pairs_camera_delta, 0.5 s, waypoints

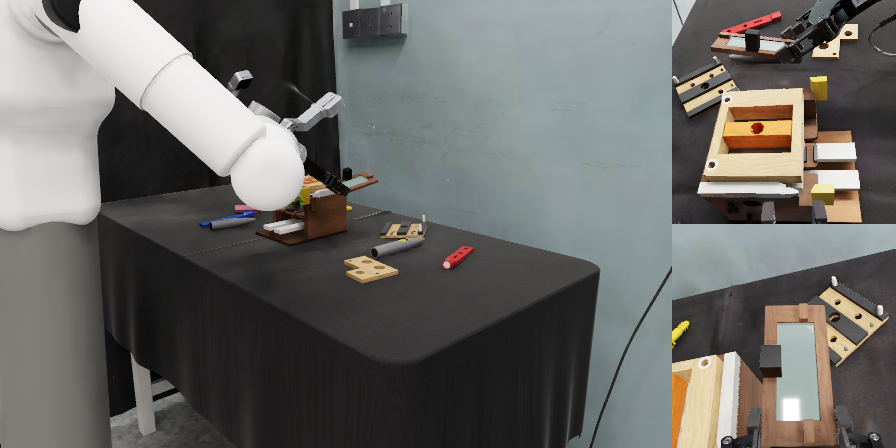R -2 -83 1178, 57 33 75, 62 43 -66, 49. L -169 -155 1328, 65 67 -36, -68 30 -67, 27. Camera 360, -1 -97 -26

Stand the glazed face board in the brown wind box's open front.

R: position x=-36 y=-117 z=+36 rotation rx=+20.7 ry=+0.3 rz=+2.3 grip=-43 | L: position x=+73 y=-117 z=-60 rotation rx=+19.0 ry=+4.1 rz=+5.7 grip=+1
